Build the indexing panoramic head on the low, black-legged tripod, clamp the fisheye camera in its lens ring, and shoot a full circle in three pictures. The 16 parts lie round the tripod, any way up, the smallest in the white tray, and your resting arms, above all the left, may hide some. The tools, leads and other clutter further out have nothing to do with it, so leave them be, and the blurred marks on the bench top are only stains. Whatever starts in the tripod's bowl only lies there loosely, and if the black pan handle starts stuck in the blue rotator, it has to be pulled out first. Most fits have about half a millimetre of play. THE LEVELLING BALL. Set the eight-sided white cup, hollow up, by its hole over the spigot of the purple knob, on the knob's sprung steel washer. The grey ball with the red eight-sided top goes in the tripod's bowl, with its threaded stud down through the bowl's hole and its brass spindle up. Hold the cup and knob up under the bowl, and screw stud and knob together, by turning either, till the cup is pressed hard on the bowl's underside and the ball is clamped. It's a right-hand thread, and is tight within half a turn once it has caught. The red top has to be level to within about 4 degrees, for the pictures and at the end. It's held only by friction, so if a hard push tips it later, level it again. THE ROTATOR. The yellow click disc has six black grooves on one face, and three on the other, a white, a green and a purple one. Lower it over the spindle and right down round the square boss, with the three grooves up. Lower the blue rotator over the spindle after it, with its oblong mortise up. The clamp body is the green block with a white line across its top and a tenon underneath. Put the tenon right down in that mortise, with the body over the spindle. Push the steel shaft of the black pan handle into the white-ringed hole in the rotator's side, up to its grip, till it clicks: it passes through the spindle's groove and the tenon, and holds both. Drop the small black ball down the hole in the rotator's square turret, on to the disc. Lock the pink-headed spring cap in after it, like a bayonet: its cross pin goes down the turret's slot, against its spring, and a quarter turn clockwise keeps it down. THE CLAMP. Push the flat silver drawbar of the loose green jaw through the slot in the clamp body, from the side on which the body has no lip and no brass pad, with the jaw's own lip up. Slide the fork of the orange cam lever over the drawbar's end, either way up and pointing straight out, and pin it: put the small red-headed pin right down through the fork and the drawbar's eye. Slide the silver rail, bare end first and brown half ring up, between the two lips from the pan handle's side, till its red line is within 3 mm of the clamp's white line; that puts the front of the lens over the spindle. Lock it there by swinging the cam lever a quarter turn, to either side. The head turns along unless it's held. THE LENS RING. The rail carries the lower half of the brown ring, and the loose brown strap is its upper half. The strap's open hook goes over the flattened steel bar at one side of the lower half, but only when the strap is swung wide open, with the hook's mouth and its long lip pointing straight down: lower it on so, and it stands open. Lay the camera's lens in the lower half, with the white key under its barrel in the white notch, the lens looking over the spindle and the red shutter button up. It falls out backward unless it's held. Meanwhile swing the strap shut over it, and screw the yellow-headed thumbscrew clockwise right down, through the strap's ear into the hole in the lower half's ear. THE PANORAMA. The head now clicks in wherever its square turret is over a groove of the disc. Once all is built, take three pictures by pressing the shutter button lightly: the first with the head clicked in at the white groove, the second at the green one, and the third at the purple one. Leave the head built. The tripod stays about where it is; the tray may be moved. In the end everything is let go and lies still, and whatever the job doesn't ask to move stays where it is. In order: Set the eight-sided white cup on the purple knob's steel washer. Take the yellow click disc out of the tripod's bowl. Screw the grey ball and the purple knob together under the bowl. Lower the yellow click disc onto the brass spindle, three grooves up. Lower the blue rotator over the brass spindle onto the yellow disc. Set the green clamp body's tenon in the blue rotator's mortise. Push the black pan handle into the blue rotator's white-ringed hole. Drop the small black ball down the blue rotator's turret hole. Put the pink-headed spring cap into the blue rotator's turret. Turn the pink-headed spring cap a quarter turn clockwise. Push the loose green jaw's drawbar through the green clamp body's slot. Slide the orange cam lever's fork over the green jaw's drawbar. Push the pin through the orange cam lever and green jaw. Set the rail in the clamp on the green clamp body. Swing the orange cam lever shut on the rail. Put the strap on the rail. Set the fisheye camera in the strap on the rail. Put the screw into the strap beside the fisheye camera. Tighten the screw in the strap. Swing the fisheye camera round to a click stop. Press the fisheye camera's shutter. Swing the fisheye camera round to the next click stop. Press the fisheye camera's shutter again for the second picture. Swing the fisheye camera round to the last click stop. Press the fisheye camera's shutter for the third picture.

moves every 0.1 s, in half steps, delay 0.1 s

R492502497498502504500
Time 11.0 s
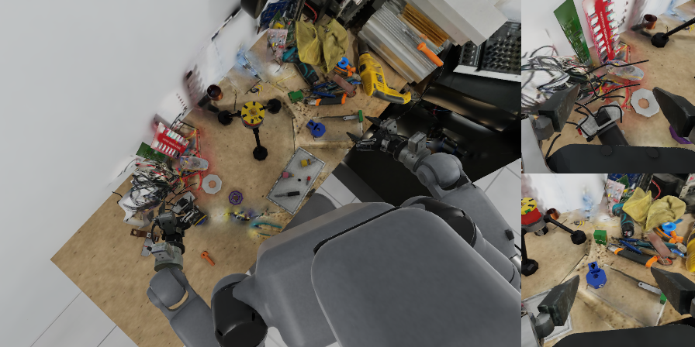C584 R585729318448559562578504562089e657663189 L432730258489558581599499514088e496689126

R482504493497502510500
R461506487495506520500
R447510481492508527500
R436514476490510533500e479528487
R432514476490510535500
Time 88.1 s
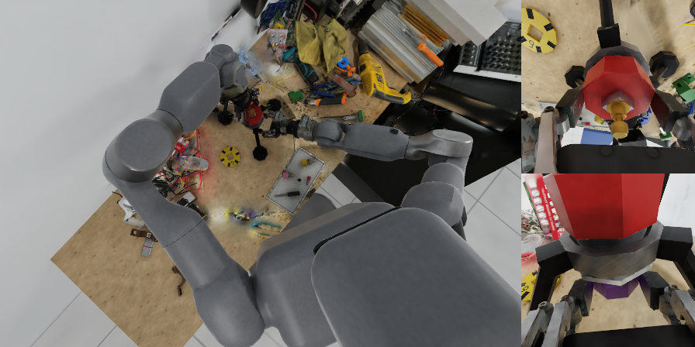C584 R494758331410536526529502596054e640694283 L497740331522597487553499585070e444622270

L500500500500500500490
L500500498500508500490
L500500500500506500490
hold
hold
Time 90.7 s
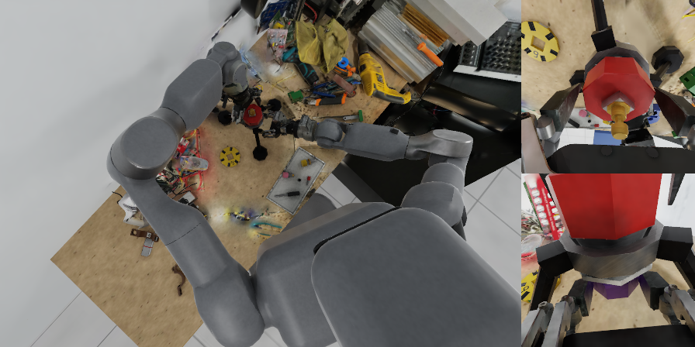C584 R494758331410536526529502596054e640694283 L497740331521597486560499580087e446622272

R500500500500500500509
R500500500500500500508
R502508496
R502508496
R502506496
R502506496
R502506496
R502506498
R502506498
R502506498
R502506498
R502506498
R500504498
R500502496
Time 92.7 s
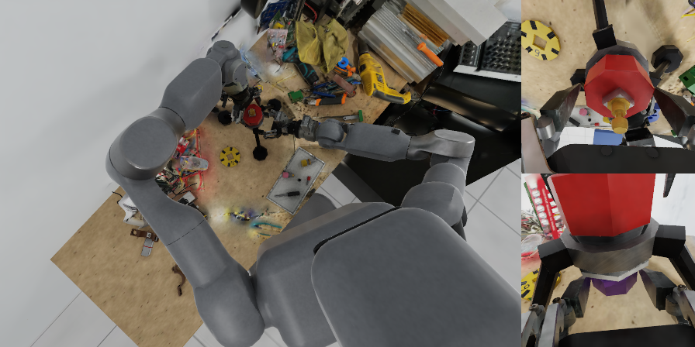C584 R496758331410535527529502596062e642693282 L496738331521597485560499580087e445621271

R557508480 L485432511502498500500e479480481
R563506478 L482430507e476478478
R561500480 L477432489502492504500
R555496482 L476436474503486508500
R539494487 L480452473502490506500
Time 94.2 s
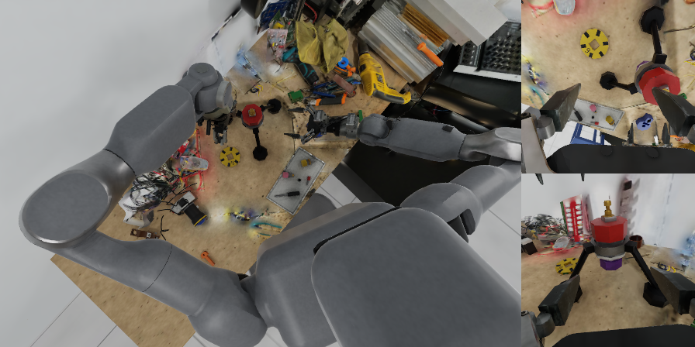C584 R525739325406529518518497598088e663666276 L479719311508600498529500596087e428601246

R523440513510492505500 L486568471500492504500
R521442513508492505500 L484574471500492504500
R513462507504496504500 L493546480
R509476507504498502500 L493546482498496502500
R506478504504496502500 L491558489500494502500e505518518
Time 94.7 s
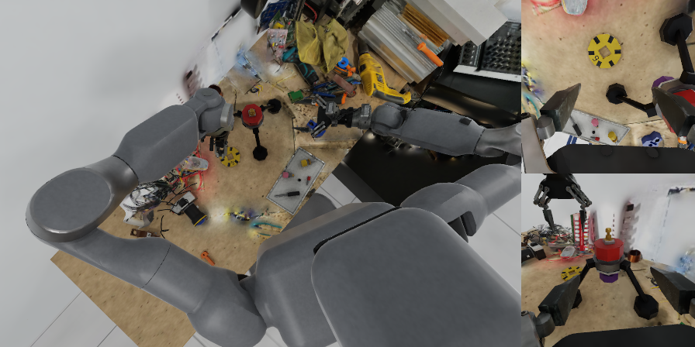C584 R530728327404525514512492599088e666657276 L476733305505600498523500597087e426606248

R506474506504496502500 L489576479498494504500e505526522
R505482508 L491546485
R500490504 L495546484500498502500
R498494500 L493556488502496502500
R500494502 L493568478
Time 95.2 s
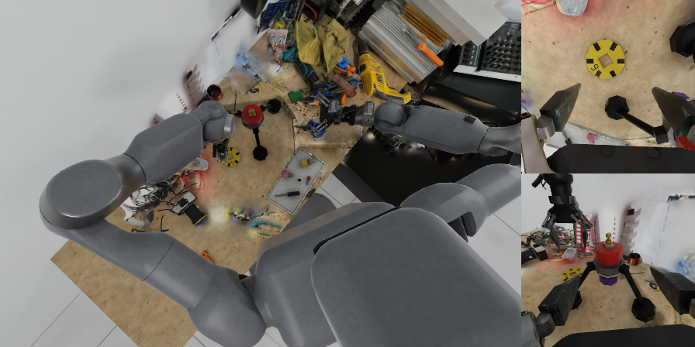C584 R531725327404524512510490599088e666655276 L474746303502600500519500598087e427611251

R500496502 L493548486498496502500e507516518
R500496502e502508494 L493538492e511510517
R498496502 L494532496
L494532494
L496526496500498500500
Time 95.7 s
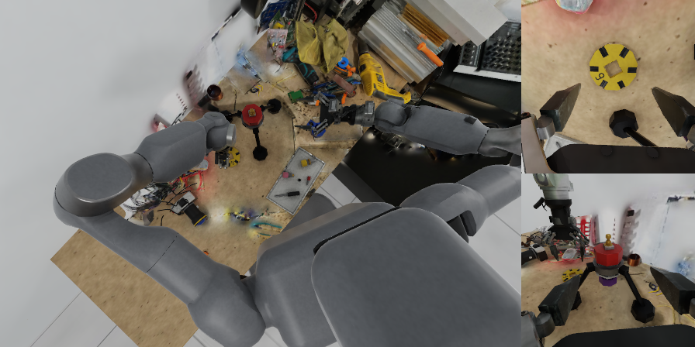C584 R531724327404523513511490599088e666656275 L473758300501600499516501599087e428617255

L496520496
L496516496e507502510
L496514498e509500509
L496512500
L498512502502498502500
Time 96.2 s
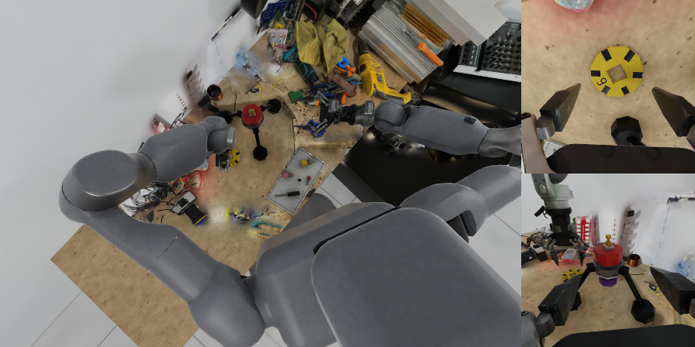C584 R531724327404523513510490599088e666656275 L472762299501600499515500599087e428619257

L500514500
L502512496
L500506498
hold
hold
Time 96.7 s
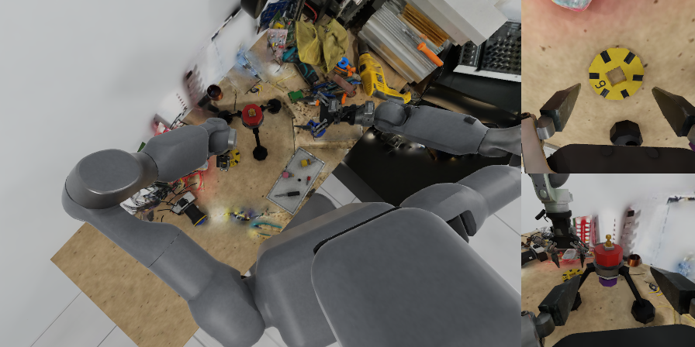C584 R531724327404523512510490599088e666656275 L472764299500600500515500599087e429620258

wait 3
L500508500
L500514500
L502522500500502502500
L502522500
L500520500
L498516500502498502500
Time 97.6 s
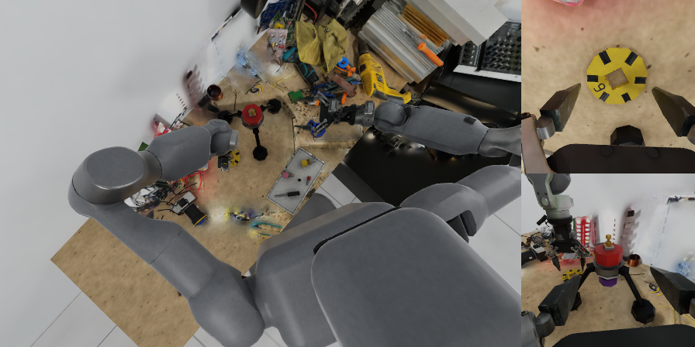C584 R531724327404523512510490599088e666656275 L472768299500600500515500599087e430623259

L498512500
L502512498e511502511
L502512500e511502511
L500510500
L498508502
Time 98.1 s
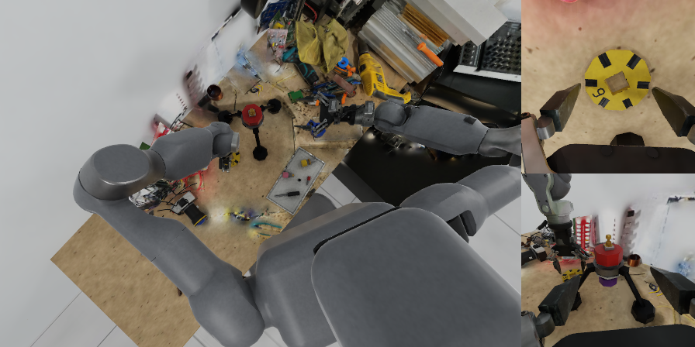C584 R531724327404523512510490599088e666656275 L472771299499600501514499599087e431624261

L500504500
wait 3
L500504500
L500508500
L500510500
L500510500
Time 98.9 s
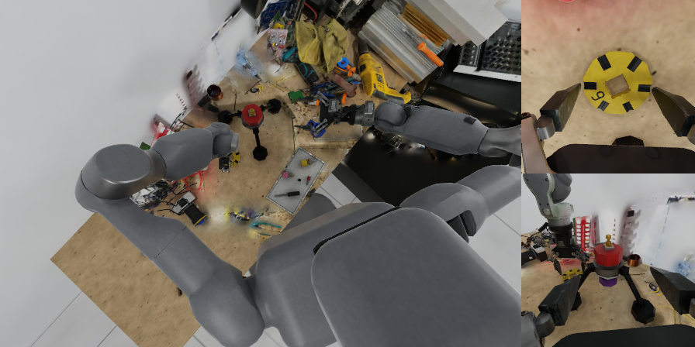C584 R531724327404523512510490599088e666656275 L472773299499600501514499599087e431625261

L500506500
hold
hold
hold
L500502502500502502460
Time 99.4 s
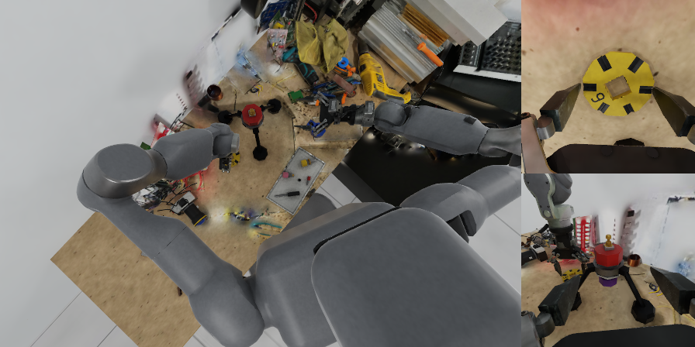C584 R531724327404523512510490599088e666656275 L472774299499600501514499599087e431626261

L500502502500502502460
L500500500500500500460
L500500498500498500460
L500500498500500500460
hold
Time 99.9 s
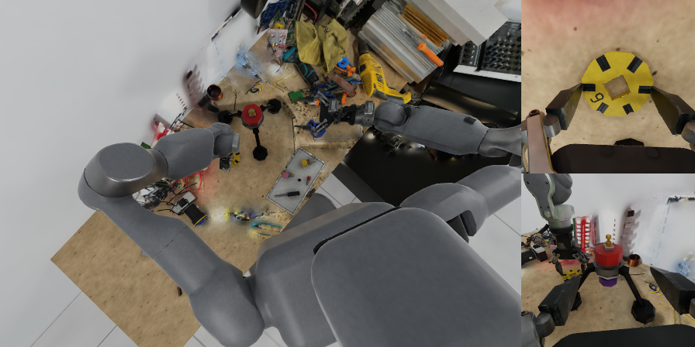C584 R531724327404523512510490599088e666656275 L472774300499600501515499599081e431625261

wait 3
L500492498
L500482498
R504498498496502504500 L506462498500498494490
R506494498493502509500 L512446499501496490490
R514492493487504515500 L530436494503494480490
R517490491481506521500 L543434489504492472490
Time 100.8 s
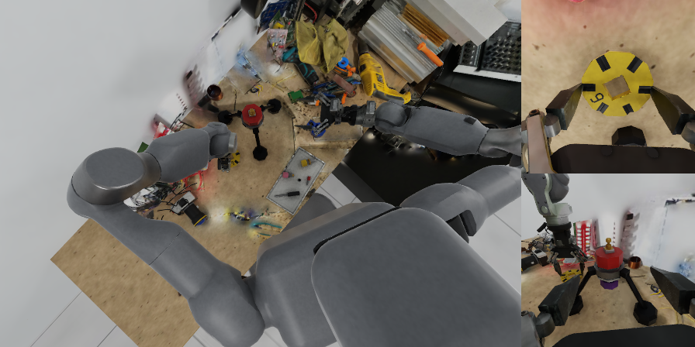C584 R531723327403519513512494599088e667656275 L474767298504600501514498599081e428622257

R513500489487504513500 L530456492503494482490
R515500489487504513500 L534456492503494480490
R517486489481506521500 L547446491504494472490
R515498489485506515500 L532456496505494478490
R515498489483506515500e503518484 L536454498505494478490
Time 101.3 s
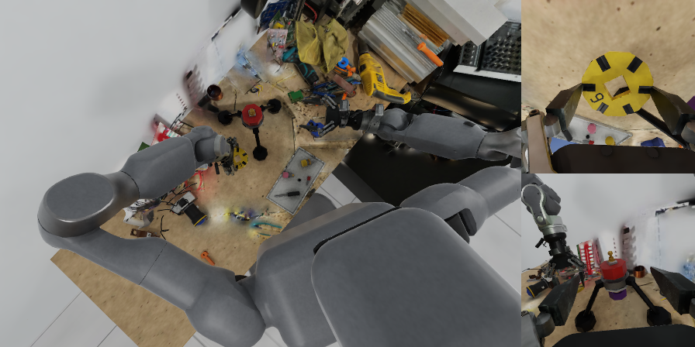C584 R535720325401504516517511598088e667658273 L483755294526597504507494600081e419618244

R517488489480506523500e503524478 L548444497506492470490
R516492493485506517500 L538454499505494478490
R516496493485506515500 L536456502505494478490
R517484491482506523500 L548444503506494470490
R513494491485504517500 L534454504505494478490
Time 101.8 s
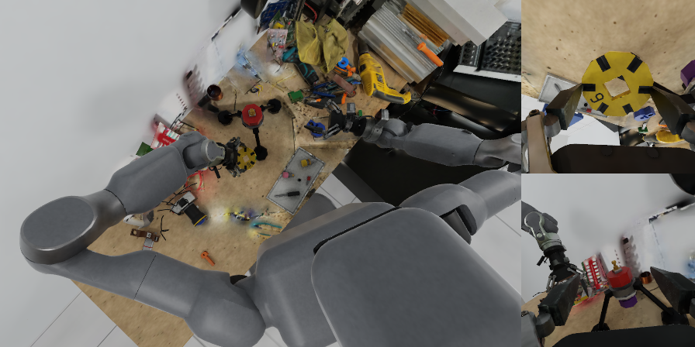C584 R539715323403488522517530594088e667661269 L493744293547588509499490600081e413619234

R513498489485504515500e504526470 L539454509505494478490
R517488491481506521500e505532462 L551444513504492472490
R516492493485506517500 L539454511505494478490
R516492493485506515500 L541456511505494478490
R518486493481508521500 L549448519504492472490
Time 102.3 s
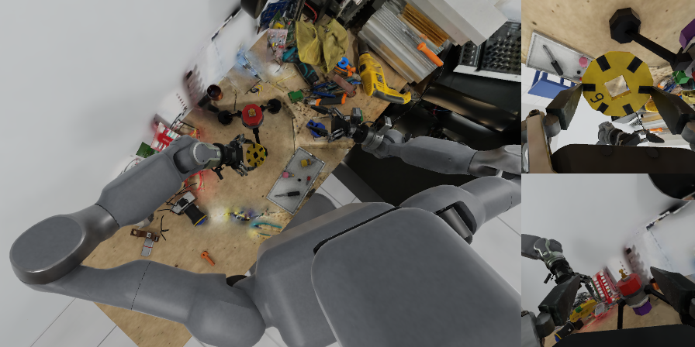C584 R543713321407477528516545588088e668667263 L502734294562577514492488599081e409623226

R513490489485506517500e501532454 L543454517504494476490
R511490489485504517500e500538444 L542456521504496476490e491526489
R520482495481508521500 L548448525504494472490e491532491
R516488493483506519500 L542452523502494476490
R513490489485504517500e497528450 L540454527505494478490
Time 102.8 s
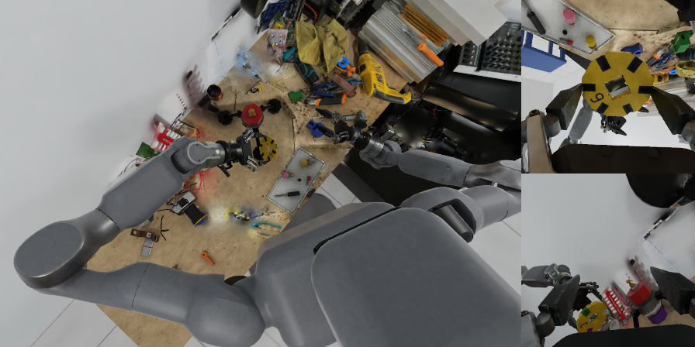C584 R546710319413468536512558580088e668673255 L512724298575563519485489598081e408628224

R516488493483506519500e494534438 L546450535504492474490
R518486493485508519500 L546452533504494476490
R516486493485506519500 L546454535504494476490
R514486493483506519500 L549450541504494474490
R513488491483506519500e490522445 L547452541504494476490
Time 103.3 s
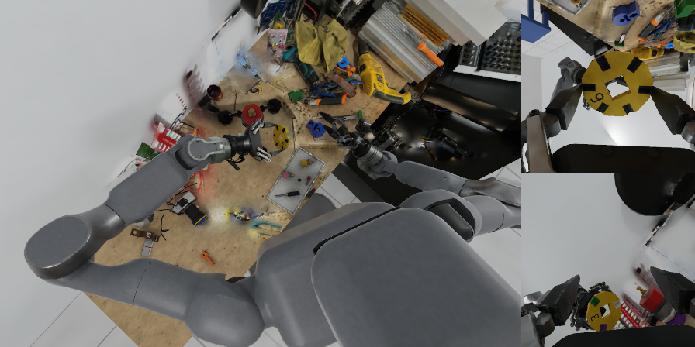C584 R550707318420460545505570571088e667678244 L523714306586545525477490597081e408633227

R513486489483506519500e490524437 L545452543504494476490e505536522
R518486493483508521500 L547450543504494476490e508540524
R516484493485506519500 L547450543504494476490
R515486491483504519500 L547450545504494476490
R515486491483504519500e491508458 L547452547504494476490
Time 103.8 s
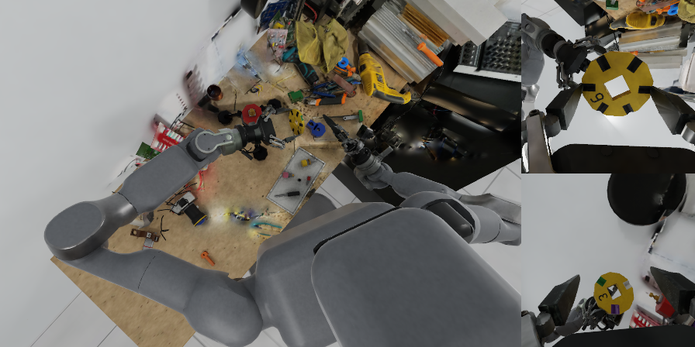C584 R554704316431454556494581559088e665682232 L535703316592525531470493595081e411641235

R513486491483506519500e489510455 L547452547504494476490
R514486495485508517500 L543454545503494478490
R508486495489504515500 L535460540503494482490
R506488498491502513500 L526464532503496484490e513536515
R504490500493502511500 L522470525503496486490e511536509
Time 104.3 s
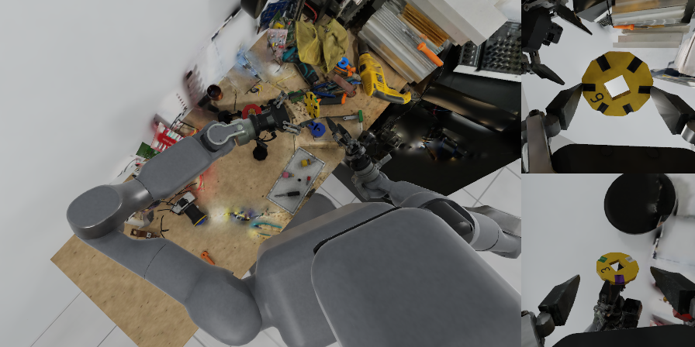C584 R557701315440452564484586549088e663683226 L545694326593508536465497593081e415648243

R502492498494502506500 L515476519501498490490
R494488506494502506500 L517474519503498492490
R489482515494502506500 L520470525503498488490
R489482515496500504500 L515476515501498492490e508524505
R491488511 L505486508e500520494
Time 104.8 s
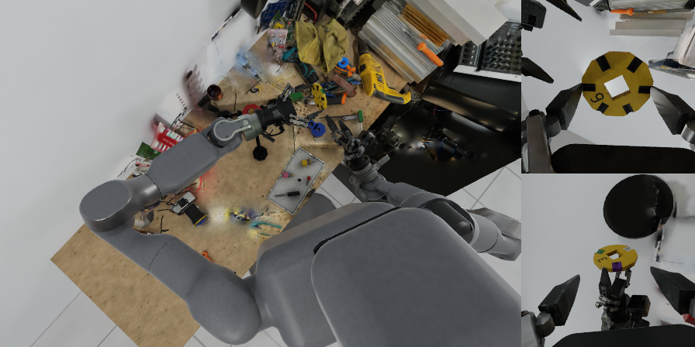C584 R556698316444452567481587546088e663684224 L549691329593502537463499593081e418653245

R491492509 L498486504
R494494506 L500488502
R496496502 L500490500
L500490502
L502490502
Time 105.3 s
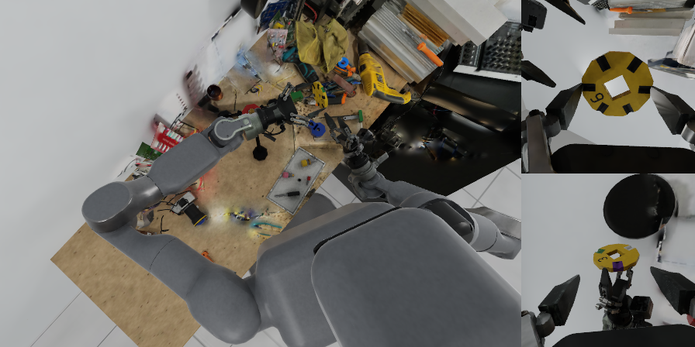C584 R555697317444452567481587546088e663685225 L549690330593501538462499593081e418655244

L502492500
L502492500
L502492500
L502492500
L502492500
L500494500
L500496502
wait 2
R497498508
R493496516
R486486527502502502500
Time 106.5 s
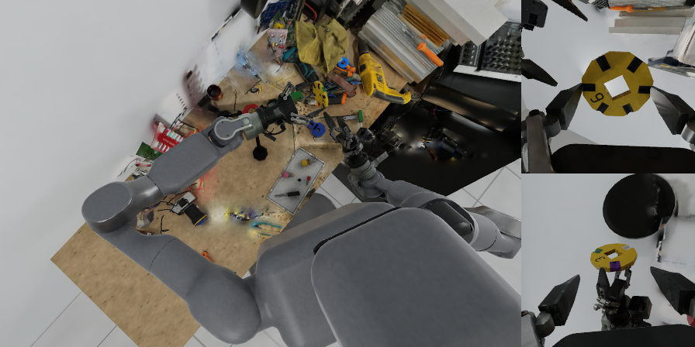C584 R554697318444452567481587546088e662685226 L549690330593501538462499593081e418655244

R478480534
R476476534
R478476528
R481480521
R489488511
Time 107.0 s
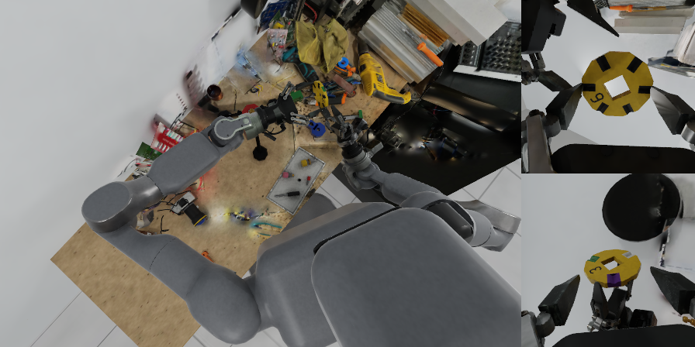C584 R550693326444452567481587546088e660689230 L549690330593501538462499593081e418655244

R491490509
R491492511
R491490511
R493492509
R493492509
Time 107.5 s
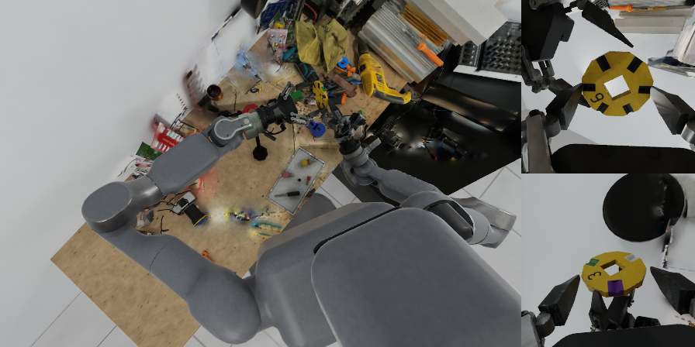C584 R547691329444451567481586546088e659691232 L549690330593501538462499593081e418655244

R494494506
R494494506
R495494508
R496494504e493508492
Re495506490
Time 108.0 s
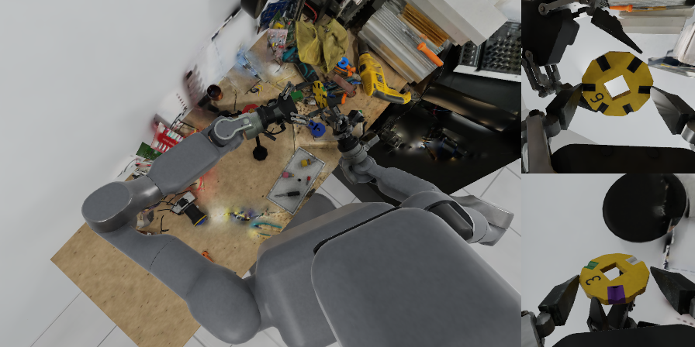C584 R545689330444451567481586546088e658692233 L549690330593501538462499593081e418655244

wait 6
R500500502
R500498504
R500498504
hold
hold
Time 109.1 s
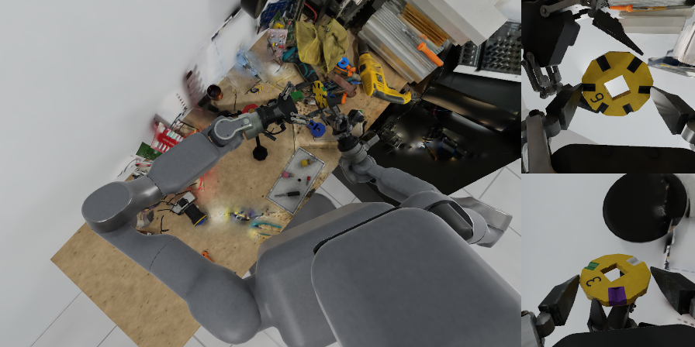C584 R546689331444451567481586546088e658693232 L549690330593501538462499593081e418655244

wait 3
R500500500500500500460
R500500500500500500460
R500500500500500500460
R500500500500500500460
R500500500500500500460
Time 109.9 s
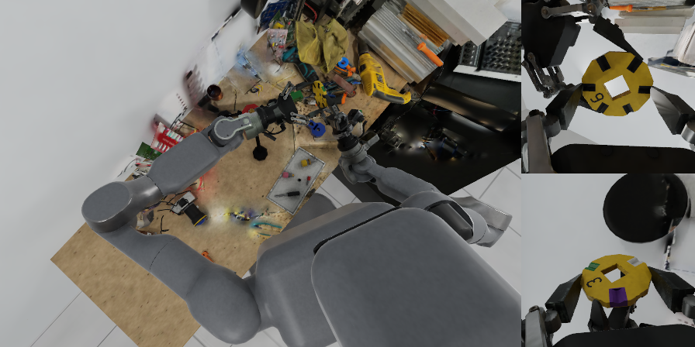C584 R546689331445451567480586546081e658693232 L549690330593501538462499593081e418655244

hold
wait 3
L500500498500500500514
L500500498500500500508
L500500498500500500507
L498506500
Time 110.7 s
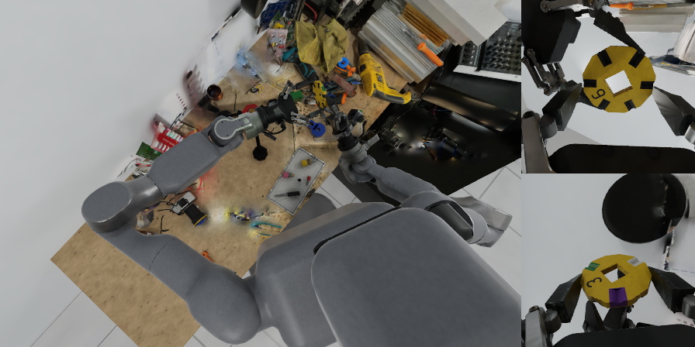C584 R546689331445452568481587546081e658693232 L549689330593500538462498593086e418655244

L498508500
L498508500
L498508500
L498508500
L498508500
L498508500
L500506500
L500506498
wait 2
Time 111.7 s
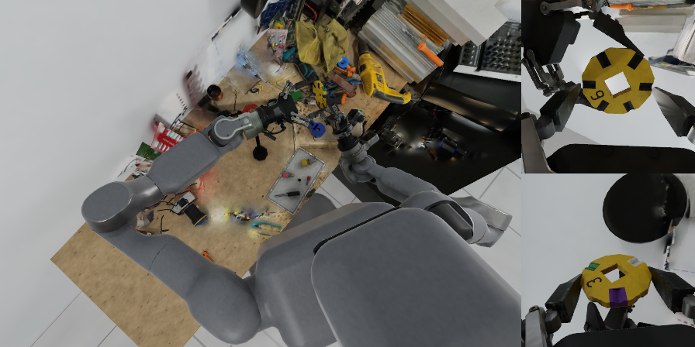C584 R546689331445451568481586546081e658693232 L549689330593501538462499593087e417655244

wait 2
L492502497
L484500493
L477500489
L477498487
L479498491e488510477
L486496493e491512481
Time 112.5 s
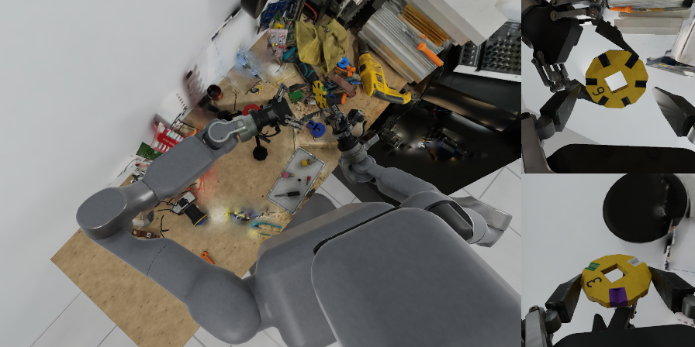C584 R546689331445451567481586546081e658693232 L545690328593501538462499593087e415655241

L490494495
L494496496
L494496496
L492496497
L490496495
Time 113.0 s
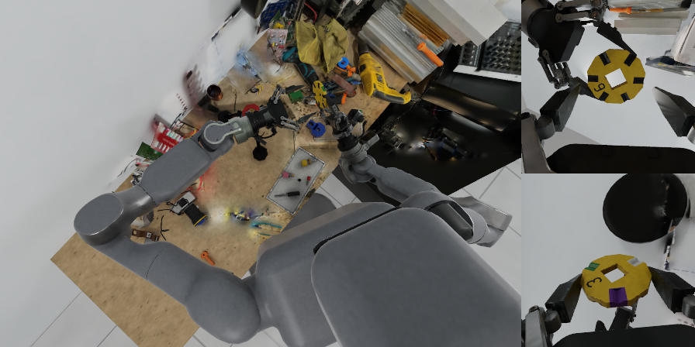C584 R546689331445451567481586546081e658693232 L542690327593501538462499593087e414656237

L492496495
L496496496e497510490
L500496498e500510494
L502496500
L502496500
